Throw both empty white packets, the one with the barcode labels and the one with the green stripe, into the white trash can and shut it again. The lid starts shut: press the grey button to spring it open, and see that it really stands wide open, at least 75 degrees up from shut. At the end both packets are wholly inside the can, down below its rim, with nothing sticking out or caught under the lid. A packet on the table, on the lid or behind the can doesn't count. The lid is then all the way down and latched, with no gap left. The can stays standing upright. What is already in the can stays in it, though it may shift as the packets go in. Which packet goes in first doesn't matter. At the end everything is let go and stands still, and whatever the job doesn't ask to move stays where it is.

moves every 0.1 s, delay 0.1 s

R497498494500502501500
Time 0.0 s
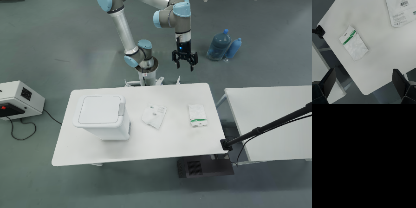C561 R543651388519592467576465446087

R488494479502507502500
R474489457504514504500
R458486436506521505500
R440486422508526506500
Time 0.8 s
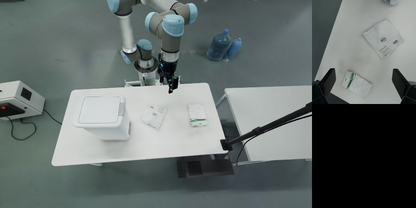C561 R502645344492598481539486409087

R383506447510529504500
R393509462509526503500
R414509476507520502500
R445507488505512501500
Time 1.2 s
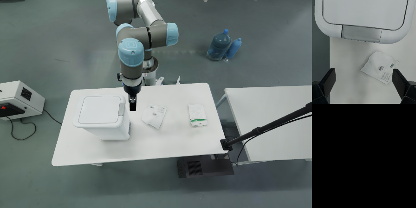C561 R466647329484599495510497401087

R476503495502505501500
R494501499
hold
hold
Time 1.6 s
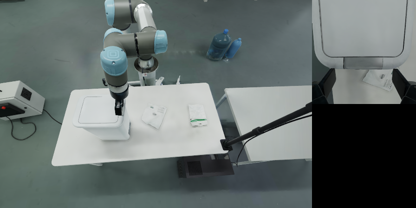C561 R456648327483599500502500400087

hold
hold
R500503500500500500460
R500507500500500500460
R500510500500500500460
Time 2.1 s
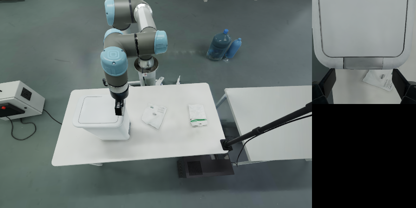C561 R456649327483599500502500400080

R500511501500500500460
R500511501500500500460
R500511501500500500460
R500507500500500500461
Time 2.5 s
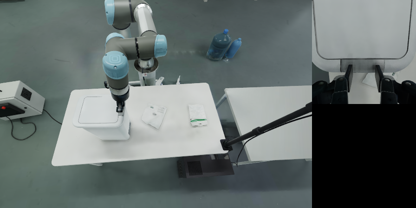C561 R456653327483599500502500400031

R500504500500500500476
R500502500500500500491
R500503500
R500503500
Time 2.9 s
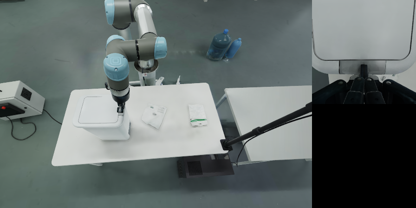C561 R456655327483599500502500400000

R500503500
R500503500
R500503500
R500504500
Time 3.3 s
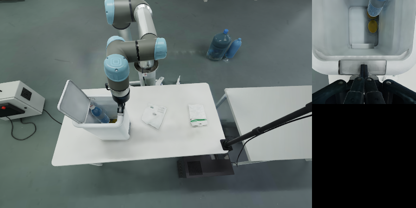C561 R456656327483599499502500400000

R500505500
R500500500
hold
R500499500
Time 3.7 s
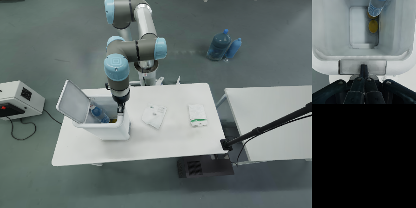C561 R456656327483599499502500400000

hold
R503493500
R506486500
R509481500
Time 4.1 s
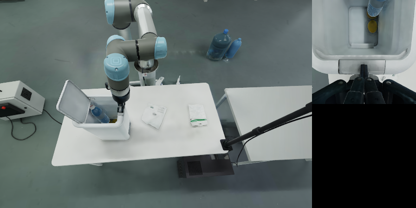C561 R457654327483599500502500400000

R509482500
R516479505499494500532
R522476510499488500532
R527474515499483501540
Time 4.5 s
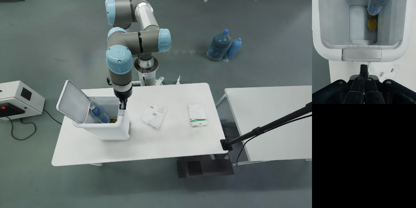C561 R463645329483599497509499400011

R527475516500482501540
R518484510500488501540
R507493504500495500530
R500499500500500500518
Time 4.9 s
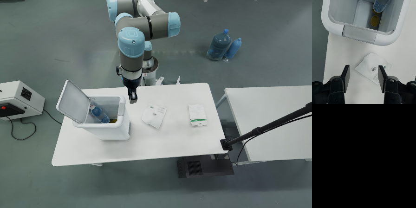C561 R470639333483598495525499403054

R500500500500500500505
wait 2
R501503498
R503514493500497500500
R506530486500494500500
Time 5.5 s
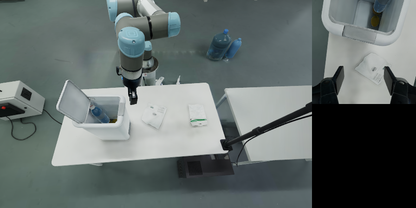C561 R470639332483598494525499403065

R510547480500490500500
R513561477500487500500
R514572477501485500500
R514582480501483500500
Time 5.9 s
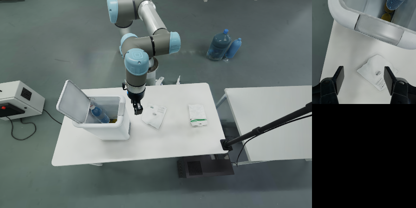C561 R474660324484598491540499408065

R514588485500482500500
R513592491500480500500
R511593498500480501500
R509591505500480501500
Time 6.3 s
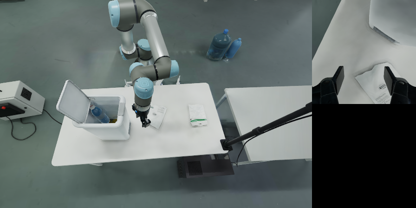C561 R479693320486598488561499421065

R507586512500481501500
R504579516500482501500
R503570520500484501500
R501559521500486501500
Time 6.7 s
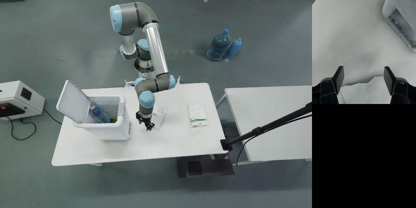C561 R480719324488598484576499435065

R501547520500488501500
R500535516500491501500
R500522511500494501500
R499510506
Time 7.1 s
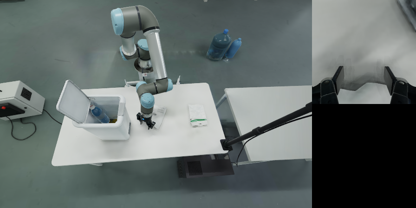C561 R481736330489598482584499446065

R500503502
hold
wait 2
R501506502
R502511503
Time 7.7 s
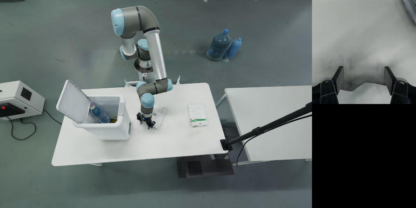C561 R480737331489598482585500447065

R505509508
R508504511500498500500
R510500514
R510500513500497500500
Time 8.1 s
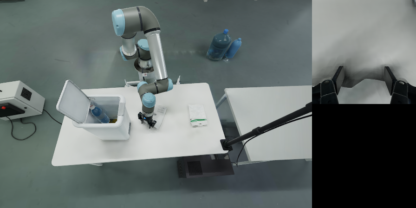C561 R483740334489598482586500448065

R510500513500497500500
R509499511
R509499511500497500500
R509499512500497500500
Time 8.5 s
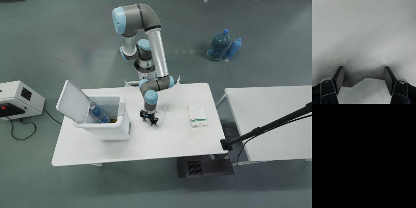C561 R486740339490598482587500451065

R510500513500496500500
R510500513500497500500
R510500513500497500500
R510499513500496500500
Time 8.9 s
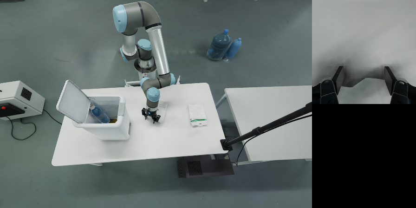C561 R490740343490598482589500455065

R509499511500496500500
R509499512500496500500
R509500513
R510500514500497499500
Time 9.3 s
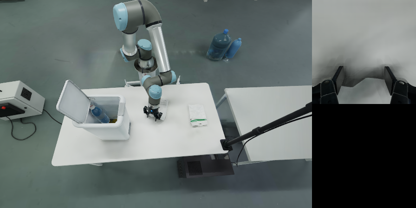C561 R493740348491598481591501459065

R509500513500497499500
R509499514500496500500
R509499514500496500500
R508499512500496500500
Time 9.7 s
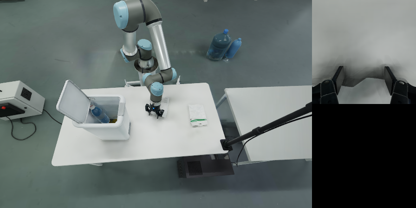C561 R496740353492598481593500463065

R508500512500497500500
R508500513500497500500
R508500514499497500500
R508500514500496500500
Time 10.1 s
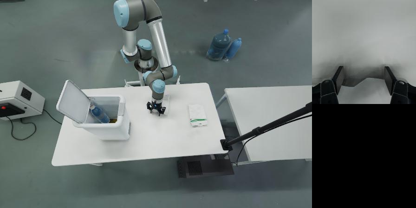C561 R499740357493598481594500467065

R508500515500496500500
R508499515500496500500
R507499513500497500500
R507499513500497500500
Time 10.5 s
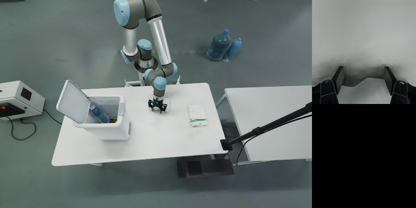C561 R503739363494598480596500472065

R506500514500497500500
R507500515500496500500
R507500514500496500500
R507500515500496500500
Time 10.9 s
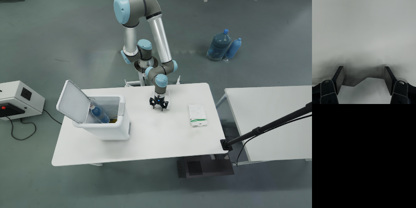C561 R505740368495598480597500475065

R507500515500496499500
R507500514500496500500
R506500514500497500500
R506499515500497500500
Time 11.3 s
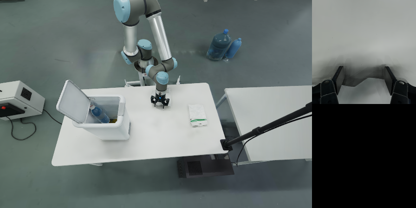C561 R507740373496598480598500480065

R505499515500497500500
R506499515500496500500
R506500515500496500500
R506500516500496499500
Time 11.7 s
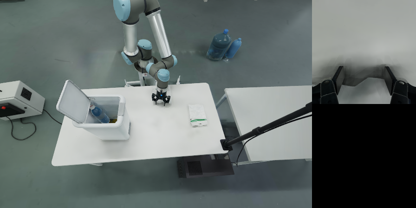C561 R509739379497598480599500485065

R506500516500496500500
R504500512
R503500511499498500500
R503500513500498500500
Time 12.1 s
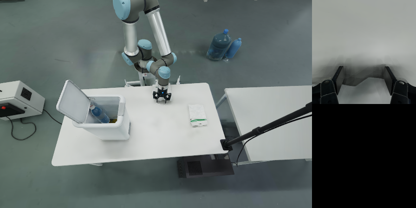C561 R511740384497598480599500489065

R504500516500496500500
R504500516500496500500
R504500516500496500500
R505499516500497500500
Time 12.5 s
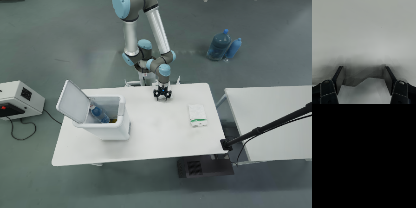C561 R513740389498598479600500494065

R504500516500497500500
R502500512
R505481510499498502500
R508462509499498504500
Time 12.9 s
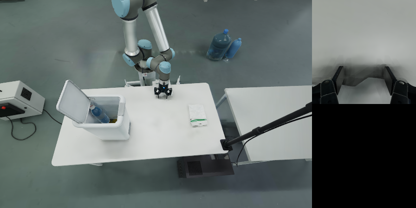C561 R514739394499598479600501496065

R516455517497496509493
R520463523495495514493
R525468528494493517491
R525468528494493517500
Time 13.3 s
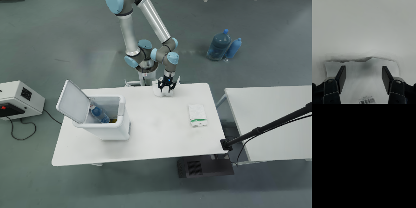C561 R519725401487596475599514501059

R526468529494493516494
R526468529494494517500
R526467528494494517493
R525467528495494517500
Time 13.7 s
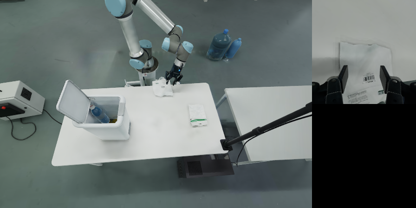C561 R529713412469589466593536508053

R516480518497496510500
R507492507499498504500
hold
hold
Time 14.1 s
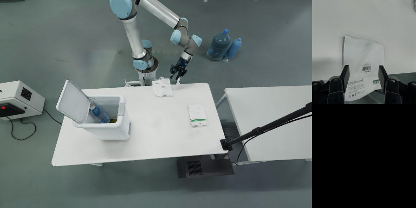C561 R534707417460583461588547511049

hold
hold
R501504503500500502500
R504514510500498508500
R509526520500495516500
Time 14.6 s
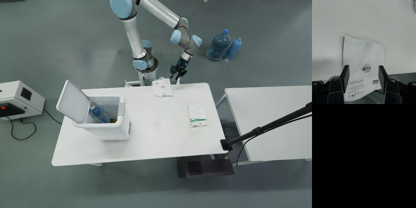C561 R534708418458582461586550511049

R512536530500492523500
R512542537498489529500
R508544541495487533500
R504542541492486535500
